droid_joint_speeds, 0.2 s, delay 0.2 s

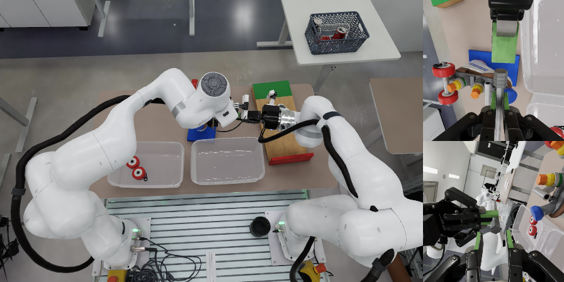R joints 8 -31 0 -159 101 103 -56, 372 -120 310, 16 99 0, 32 -5 -95, 35. L joints -56 -6 1 -107 15 114 42, 384 -43 313, 32 -5 -95, -94 15 -32, 10. Camera -146 5 1179, 43 -3 -90, -5 -100 1

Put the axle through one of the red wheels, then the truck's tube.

[0.03, 0.04, 0.06, 0.02, 0.09, 0.03, -0.14, 0.61, 0.00, 0.00, 0.00, 0.00, 0.00, 0.00, 0.00, 1.00]
